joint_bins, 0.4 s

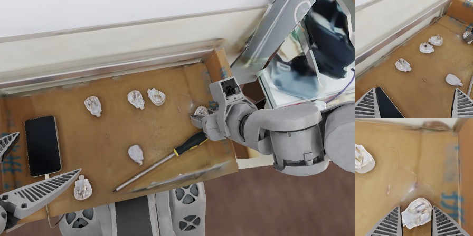R joints 9 -59 -116 -103 125 -37 -37, 557 -236 23, 33 7 -94, 20 -98 0, 47. L joints 49 72 28 -133 -108 66 29, 492 125 174, 47 -39 -79, -65 -76 0, 119. Camera 444 -53 588, 20 -19 -96, -18 -97 15

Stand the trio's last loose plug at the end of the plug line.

140 123 130 121 139 118 120 92 128 128 128 128 128 128 128 252
